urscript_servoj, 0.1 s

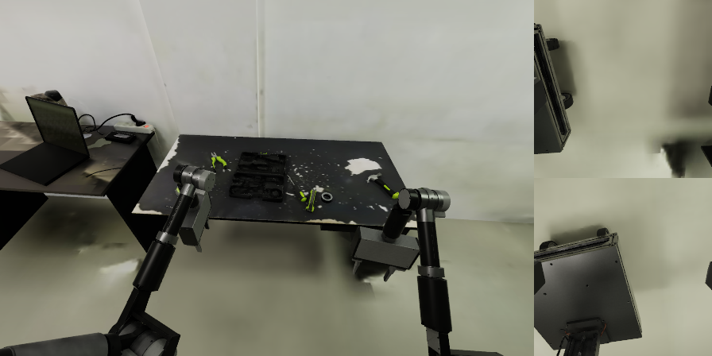R joints 118 -88 -87 -95 2 133 11, 451 -319 85, -16 4 -99, -23 -97 0, 82. L joints -111 -113 109 -89 15 116 -105, 577 211 83, 0 0 -100, 100 -10 0, 82. Torso joints 568. Base. Camera 143 -1 774, 73 -1 -69, 0 -100 1
servoj([2.0659, -1.5389, -1.5192, -1.6609, 0.0410, 2.3169, 0.1997]) # right
rq_move(0) # right
servoj([-1.9313, -1.9710, 1.9075, -1.5553, 0.2569, 2.0274, -1.8249]) # left
rq_move(0) # left
set_torso([0.568])
set_base([0.000, 0.000, 0.0000])

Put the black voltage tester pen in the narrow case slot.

set_base([0.009, 0.003, -0.0019])
